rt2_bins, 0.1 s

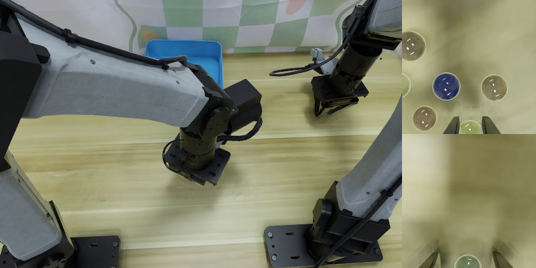R 297 -323 14, -1 0 -100, 14 -99 -1, 30. L 138 -11 25, -1 1 -100, -49 -87 -1, 13. Camera -87 6 548, 53 -5 -85, -6 -100 2

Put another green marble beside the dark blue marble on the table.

0 128 128 128 128 128 128 178 128 128 126 128 128 128 231
